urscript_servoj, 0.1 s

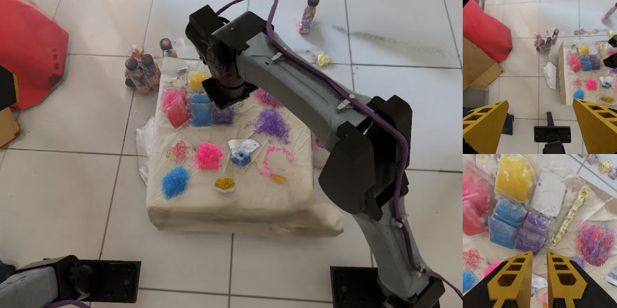R joints 41 142 132 -69 4 11, 407 22 61, 19 7 -98, 49 -87 3, 16. L joints 13 76 98 -82 5 12, 274 356 312, 50 2 -87, 0 -100 -2, 93. Camera 89 1 610, 31 2 -95, 2 -100 -1
servoj([0.7094, 2.4861, 2.3049, -1.1999, 0.0681, 0.1897]) # right
rq_move(212) # right
servoj([0.2207, 1.3276, 1.7028, -1.4367, 0.0892, 0.2010]) # left
rq_move(0) # left

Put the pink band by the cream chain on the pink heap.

servoj([0.6337, 2.4740, 2.3281, -1.2350, 0.0270, 0.1131]) # right
rq_move(214) # right
